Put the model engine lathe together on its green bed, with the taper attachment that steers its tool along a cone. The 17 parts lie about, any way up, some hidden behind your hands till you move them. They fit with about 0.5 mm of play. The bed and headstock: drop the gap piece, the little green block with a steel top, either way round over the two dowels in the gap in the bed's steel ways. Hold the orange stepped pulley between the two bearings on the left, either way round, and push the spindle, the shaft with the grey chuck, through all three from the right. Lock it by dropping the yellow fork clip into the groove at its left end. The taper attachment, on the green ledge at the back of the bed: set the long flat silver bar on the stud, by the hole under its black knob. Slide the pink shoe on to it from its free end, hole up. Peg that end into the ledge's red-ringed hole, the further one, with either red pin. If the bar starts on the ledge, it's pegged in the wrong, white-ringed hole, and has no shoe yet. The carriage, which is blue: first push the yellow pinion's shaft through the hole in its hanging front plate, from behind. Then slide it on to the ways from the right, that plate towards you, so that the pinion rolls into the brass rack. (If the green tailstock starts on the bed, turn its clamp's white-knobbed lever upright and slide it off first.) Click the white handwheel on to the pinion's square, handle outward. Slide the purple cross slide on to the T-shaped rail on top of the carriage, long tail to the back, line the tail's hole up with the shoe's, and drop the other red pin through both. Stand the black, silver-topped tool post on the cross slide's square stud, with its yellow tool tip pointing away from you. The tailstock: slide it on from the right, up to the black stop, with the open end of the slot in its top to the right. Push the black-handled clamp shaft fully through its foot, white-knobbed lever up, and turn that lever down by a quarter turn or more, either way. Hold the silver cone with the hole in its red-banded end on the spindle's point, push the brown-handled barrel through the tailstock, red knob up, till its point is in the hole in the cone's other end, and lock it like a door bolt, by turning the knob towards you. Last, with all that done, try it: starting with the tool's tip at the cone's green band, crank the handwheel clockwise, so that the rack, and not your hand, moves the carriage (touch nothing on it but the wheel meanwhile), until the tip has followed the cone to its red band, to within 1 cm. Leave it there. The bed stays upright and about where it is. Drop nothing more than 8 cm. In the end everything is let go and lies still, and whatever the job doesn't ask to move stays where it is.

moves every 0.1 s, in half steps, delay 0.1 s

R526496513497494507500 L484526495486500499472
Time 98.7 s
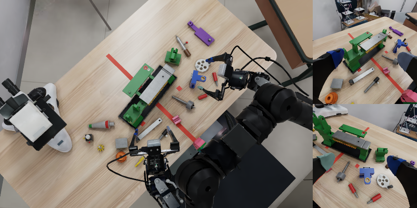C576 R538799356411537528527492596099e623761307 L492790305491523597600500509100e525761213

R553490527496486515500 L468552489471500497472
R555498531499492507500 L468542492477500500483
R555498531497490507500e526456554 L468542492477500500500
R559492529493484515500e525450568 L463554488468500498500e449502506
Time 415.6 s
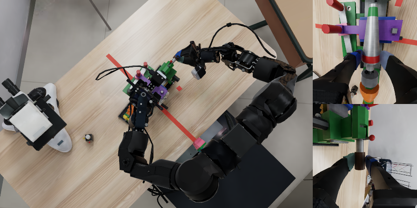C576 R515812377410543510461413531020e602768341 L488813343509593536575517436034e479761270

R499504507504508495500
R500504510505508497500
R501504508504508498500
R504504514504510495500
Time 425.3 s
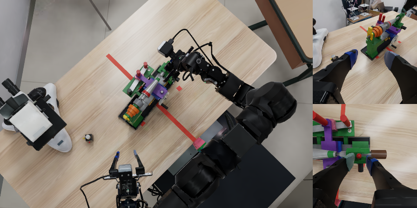C576 R508807368464589529563500578020e572780329 L470796286492525597600501508050e483733220

R497498500502498501490
R498498499502500501495
R498498499
hold
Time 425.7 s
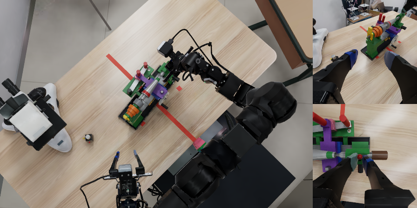C576 R508808368464589529563500578009e572780329 L470796286492525597600501508050e483733220

hold
R504500495
R510502490
R509502492
R510504490
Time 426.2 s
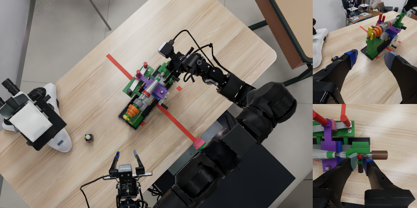C576 R509808367462588530562500578009e574781329 L470796286492525597600501508050e483733220

R513508490e518498507
R513508490e519498508
R516512490
R516516490
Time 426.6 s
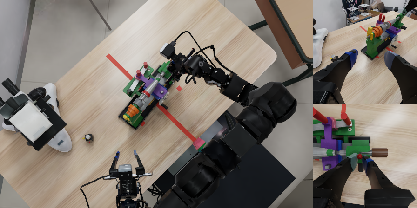C576 R510808367461587531562500578009e576781329 L470796286492525597600501508050e483733220

R516518490497500495500
R515516491495500493500
R512514492495500493500
R512514492495500493500
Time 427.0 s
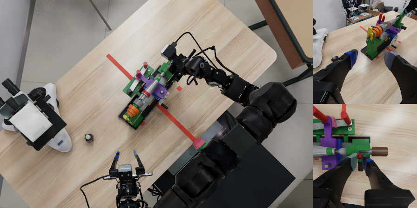C576 R510808366460586531562500578009e577781329 L470796286492525597600501508050e483733220

R512514492495500493500
R512514492495500493500
R512514492495500493500
R511512493497500495500
R509512495
R509510495
R505508497
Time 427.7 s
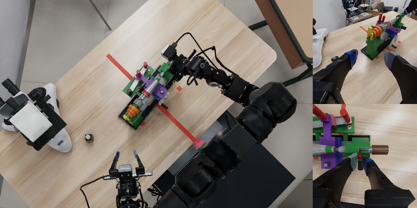C576 R511809366462587530562500578009e577781329 L470796286492525597600501508050e483733220

R504506498
hold
hold
hold
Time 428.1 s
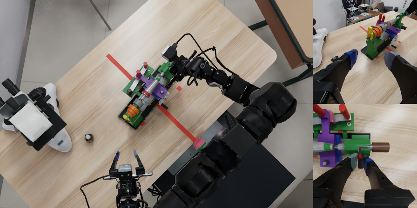C576 R511810365463588530562500578009e578781329 L470796286492525597600501508050e483733220

R500500500500500500509
R500500500500500500509
R496496502502500501506
R487484507505500507500
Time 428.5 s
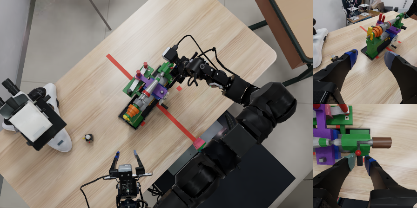C576 R513812364466590528562500578017e578781328 L470796286492525597600501508050e483733220

R494474501502500507500
R504466495
R512452489
R517444488
